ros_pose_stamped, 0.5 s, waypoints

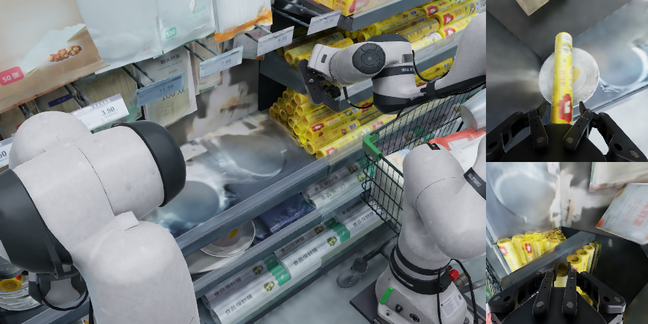R 545 -513 274, 70 -32 -63, 66 -3 75, 25. L 535 412 143, 47 5 -88, -44 -85 -28, 77. Camera -264 384 1052, 58 -45 -68, -61 -79 0
right_pose: {position: {x: 0.5451, y: -0.5135, z: 0.2736}, orientation: {x: 0.693, y: 0.580, z: 0.183, w: 0.387}}
right_gripper: {position: 0.0252}
left_pose: {position: {x: 0.5353, y: 0.4115, z: 0.1433}, orientation: {x: -0.935, y: 0.257, z: -0.226, w: 0.089}}
left_gripper: {position: 0.0774}

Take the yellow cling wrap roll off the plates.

right_gripper: {position: 0.0251}
left_pose: {position: {x: 0.5375, y: 0.4114, z: 0.1413}, orientation: {x: -0.935, y: 0.259, z: -0.224, w: 0.090}}
left_gripper: {position: 0.0234}
